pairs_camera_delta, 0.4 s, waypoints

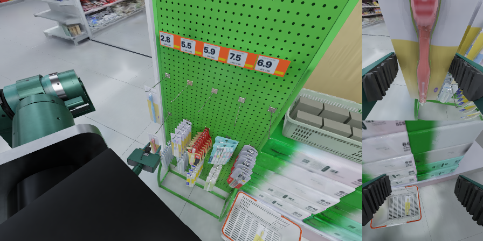R 728 493 591, 49 4 87, 73 53 -44, 80. L -158 152 1014, 32 -49 81, 94 25 -22, 64. Base. Head 42 48. Camera 1601, 1 -67 -74

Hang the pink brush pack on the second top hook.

R: position x=+0 y=+0 z=+0 | L: position x=+15 y=-19 z=-54 rotation rx=+0.4 ry=+0.1 rz=+0.9 grip=-3 | base forward=+0 left=+0 turn_left=+0.0
